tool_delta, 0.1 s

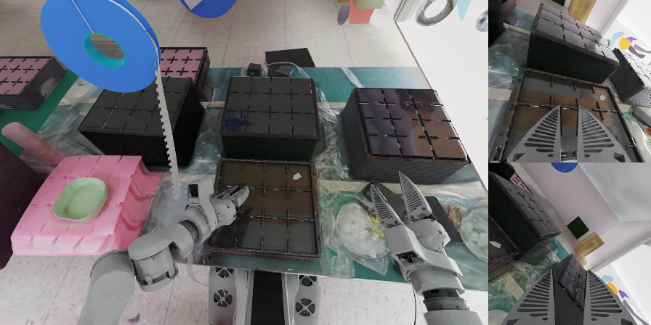R 335 504 234, 7 20 98, 63 -77 11, 58. L -42 620 277, 43 61 66, 89 -42 -19, 29. Camera 780, -4 85 52, 100 5 0

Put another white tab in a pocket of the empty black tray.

R500500500500500500501 L489449452501501508501
